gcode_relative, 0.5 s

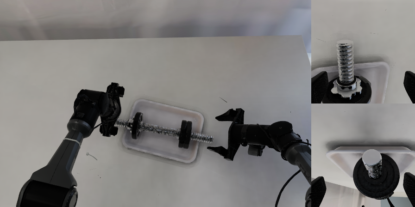R 384 -153 89, 30 63 -72, -94 33 -9, 99. L 460 171 117, 35 -9 -93, 92 -18 36, 98. Camera 68 32 953, 45 1 -89, -2 -100 -2

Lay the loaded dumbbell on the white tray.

T1 G91 G1 X-1.2 Y-7.7 Z15.2 A-0.1 B-2.0 C-1.1 S99.4
T2 G91 G1 X1.4 Y4.5 Z14.1 A-0.1 B-1.6 C0.9 S99.4
